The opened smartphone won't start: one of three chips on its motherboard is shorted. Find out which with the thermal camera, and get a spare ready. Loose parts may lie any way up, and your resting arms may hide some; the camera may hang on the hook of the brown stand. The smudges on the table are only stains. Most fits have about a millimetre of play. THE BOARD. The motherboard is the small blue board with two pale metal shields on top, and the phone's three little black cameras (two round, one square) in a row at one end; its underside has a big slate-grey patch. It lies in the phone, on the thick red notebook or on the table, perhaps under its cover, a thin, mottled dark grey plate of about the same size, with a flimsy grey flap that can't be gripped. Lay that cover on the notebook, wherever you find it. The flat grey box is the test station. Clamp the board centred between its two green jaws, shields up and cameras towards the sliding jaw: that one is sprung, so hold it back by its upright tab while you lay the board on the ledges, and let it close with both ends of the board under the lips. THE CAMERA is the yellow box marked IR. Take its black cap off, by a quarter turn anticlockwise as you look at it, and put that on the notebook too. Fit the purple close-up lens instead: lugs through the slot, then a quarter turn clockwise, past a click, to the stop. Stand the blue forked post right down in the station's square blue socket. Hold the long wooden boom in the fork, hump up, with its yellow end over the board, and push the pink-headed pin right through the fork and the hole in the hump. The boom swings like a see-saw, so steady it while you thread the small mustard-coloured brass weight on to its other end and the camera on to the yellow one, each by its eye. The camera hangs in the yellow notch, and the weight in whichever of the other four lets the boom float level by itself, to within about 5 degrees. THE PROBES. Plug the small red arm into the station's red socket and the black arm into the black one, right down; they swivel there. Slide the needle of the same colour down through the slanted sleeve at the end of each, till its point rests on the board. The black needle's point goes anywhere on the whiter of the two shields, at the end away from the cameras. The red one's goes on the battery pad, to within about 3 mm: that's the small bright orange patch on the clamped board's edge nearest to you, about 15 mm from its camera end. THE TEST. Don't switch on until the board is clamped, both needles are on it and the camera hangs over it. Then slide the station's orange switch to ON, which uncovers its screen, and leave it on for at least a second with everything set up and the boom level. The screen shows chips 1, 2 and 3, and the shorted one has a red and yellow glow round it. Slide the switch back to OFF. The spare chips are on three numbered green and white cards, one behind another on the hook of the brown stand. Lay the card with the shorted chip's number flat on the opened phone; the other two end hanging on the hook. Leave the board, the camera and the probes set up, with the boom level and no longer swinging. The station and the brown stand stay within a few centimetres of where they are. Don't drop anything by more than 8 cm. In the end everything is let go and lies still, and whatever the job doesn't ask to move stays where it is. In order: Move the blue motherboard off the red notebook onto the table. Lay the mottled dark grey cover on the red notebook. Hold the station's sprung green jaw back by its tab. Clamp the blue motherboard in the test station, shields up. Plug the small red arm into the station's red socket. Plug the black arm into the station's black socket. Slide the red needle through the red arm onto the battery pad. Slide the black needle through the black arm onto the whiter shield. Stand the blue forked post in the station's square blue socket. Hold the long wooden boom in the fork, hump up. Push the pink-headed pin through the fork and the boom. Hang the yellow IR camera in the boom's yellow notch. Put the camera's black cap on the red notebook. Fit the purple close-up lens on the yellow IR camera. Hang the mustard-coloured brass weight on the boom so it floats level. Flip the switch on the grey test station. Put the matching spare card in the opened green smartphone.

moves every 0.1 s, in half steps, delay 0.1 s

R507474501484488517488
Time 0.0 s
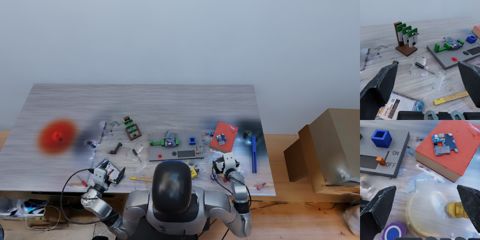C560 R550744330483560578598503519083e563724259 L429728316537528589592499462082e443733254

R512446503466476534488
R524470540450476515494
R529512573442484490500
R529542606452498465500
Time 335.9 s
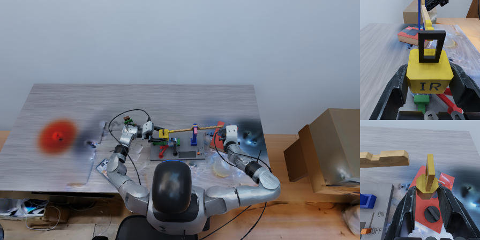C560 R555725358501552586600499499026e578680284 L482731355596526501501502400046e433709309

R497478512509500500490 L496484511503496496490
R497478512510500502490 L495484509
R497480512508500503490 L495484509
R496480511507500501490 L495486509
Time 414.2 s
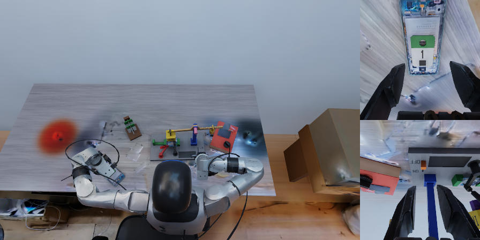C560 R526737331496588548400496497027e571691302 L402746322498600500433498426060e416692283

L494486510506494499500
L495488507506494499500
L495488509506494499500
L494486512506494499500
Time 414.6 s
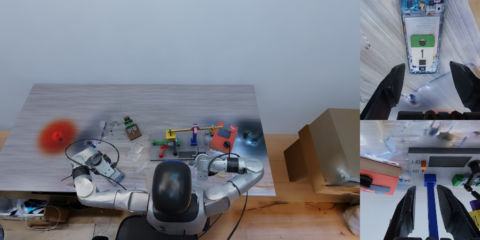C560 R526737331496588548400496498027e571691302 L402746322497600500433498426060e416692283

L494484512506494499500
L494486510506494499500
L495488507506494499500
L495488509506494499500
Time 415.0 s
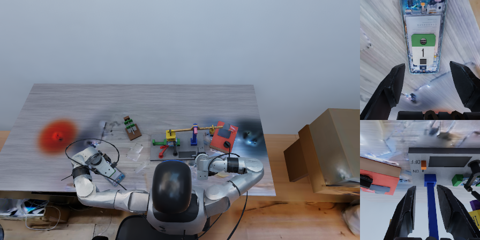C560 R526737331496588548400496498027e571691302 L402746322497600500433498426060e416691283

L494486510506494499500
L494484512508494498500
L494486510506494499500
L494486512506494499500
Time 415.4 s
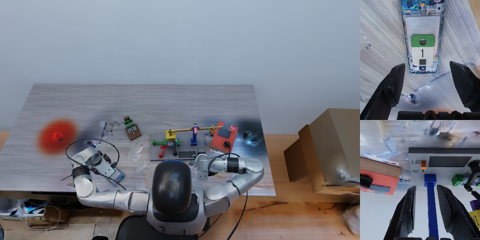C560 R526737331496588548400496498027e571691302 L402746322497600499433498426060e416691283

L495486513508494498500
L495488509505494497500
L495488509505494497500
L495488509506494499500
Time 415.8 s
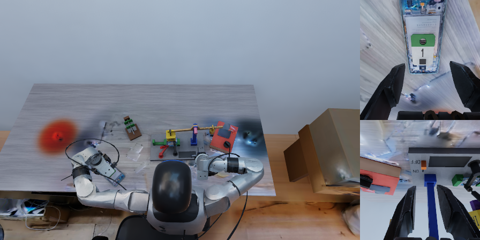C560 R526737331496588548400496498027e571691302 L402746322497600500433498426060e416691283

L497490508505494497500
L496488511507494497500
L495486513508494498500
L495488507506494499500
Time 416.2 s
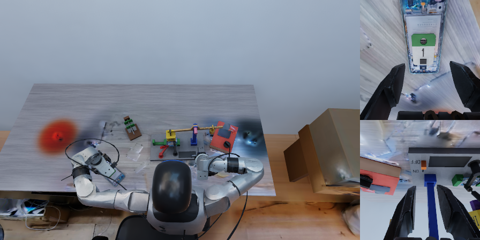C560 R526737331496588548400496498027e571691302 L402746322497600500433498426060e416692283

L495488509506494499500
L494484512506494499500
L493484512506494499500
L496486511506494499500
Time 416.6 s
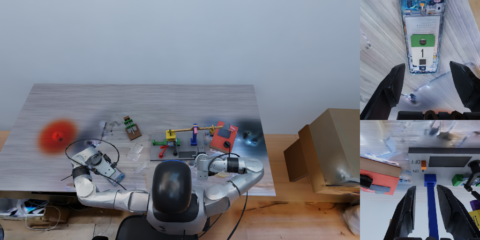C560 R526737331496588548400496498027e571691302 L402746322497600500433498426060e416691283

L497490508505494497500
L497488508505494497500
L496486511507494497500
L495488509507494497500
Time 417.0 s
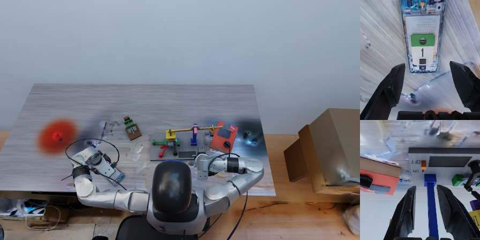C560 R526737331496588548400496498027e571691302 L402746322497600500433497426060e416692283

L495488509507494497500
L496488511508494498500
L495488509506494499500
L494486510506494499500
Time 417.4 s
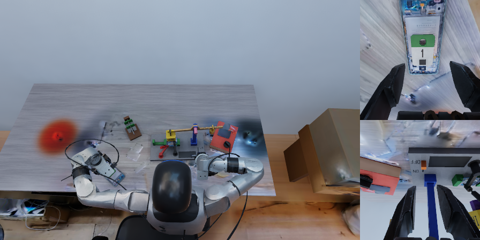C560 R526737331496588548400496498027e571691302 L402746322498600500433498426060e416692283

L493484512506494499500
L494486512506494499500
L495488509506494499500
L496490506505494497500
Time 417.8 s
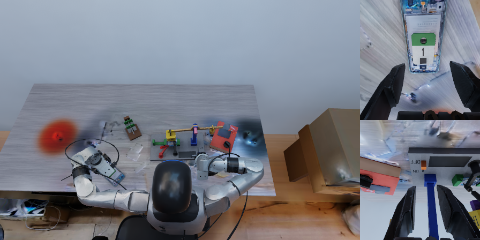C560 R526737331496588548400496498027e571691302 L402746322497600500433498426060e416692283

L495488509506494499500
L494486512506494499500
L494486512506494499500
L494486510506494499500
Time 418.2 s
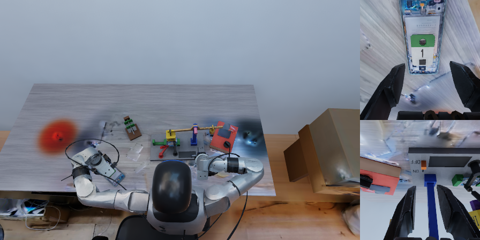C560 R526737331496588548400496498027e571691302 L402746322497600500433498426060e416692283

L495488507505494497500
L495488509505494497500
L495488509506494499500
L497490508505494497500
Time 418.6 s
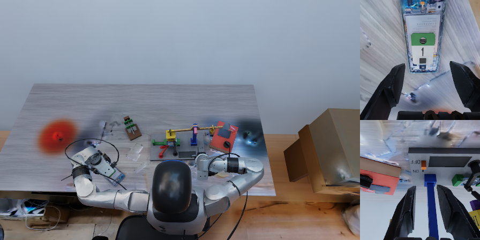C560 R526737331496588548400496498027e571691302 L402746322497600500433498426060e416692283

L495488509506494499500
L494486512508494498500
L495488509506494499500
L494486510508494498500
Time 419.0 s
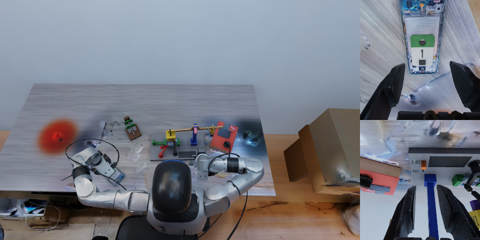C560 R526737331496588548400496498027e571691302 L402746322497600499433498426060e416692283

L494484510506494499500
L492484511506494499500
L494484512506494499500
L495488509506494499500
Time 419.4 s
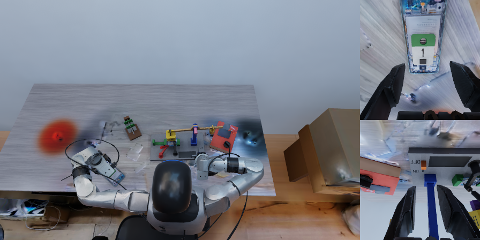C560 R526737331496588548400496498027e571691302 L402746322497600500433498426060e416692283

L495488509506494499500
L495488509506494499500
L494486510506494499500
L494486510506494499500
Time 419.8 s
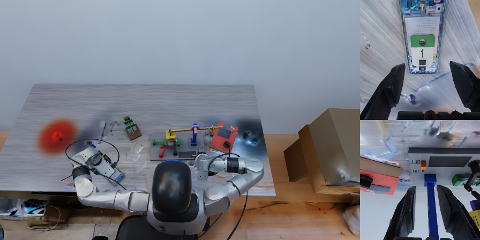C560 R526737331496588548400496498027e571691302 L402746322497600499433498426060e416692283

L494484510506494499500
L494486510508494498500
L494486512508494498500
L494484512506494499500
L493484512506494499500
L494486510506494499500
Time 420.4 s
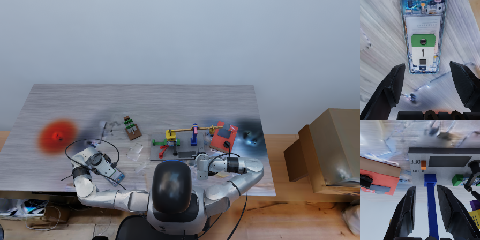C560 R526737331496588548400496498027e571691302 L402746323497600500433498426060e416692283

L496490506505494497500
L497488508505494497500
L496486511508494498500
L496486511508494498500
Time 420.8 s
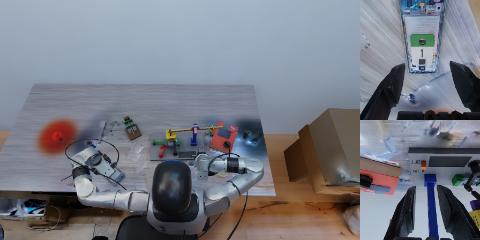C560 R526737331496588548400496498027e571691302 L402746322497600499433498425060e416692283

done
